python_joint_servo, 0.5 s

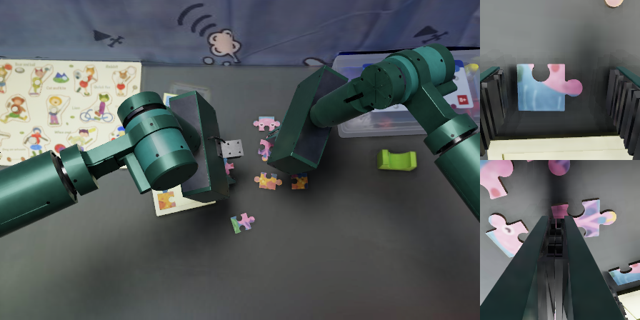R joints -63 93 78 -58 18 70 136, 463 -71 34, 13 32 -94, -93 37 0, 2. L joints -117 -103 138 -56 -16 67 19, 416 21 25, 7 -27 -96, -98 -17 -2, 55. Camera 221 -8 714, 28 0 -96, 0 -100 0
right.servo_j([-1.101, 1.624, 1.357, -1.012, 0.306, 1.215, 2.372])
right.gripper.move(0.002)
left.servo_j([-2.033, -1.793, 2.400, -0.983, -0.274, 1.172, 0.339])
left.gripper.move(0.055)

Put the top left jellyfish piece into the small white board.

right.servo_j([-1.102, 1.631, 1.354, -1.014, 0.306, 1.216, 2.374])
left.servo_j([-2.057, -1.791, 2.415, -0.944, -0.316, 1.153, 0.345])
left.gripper.move(0.054)
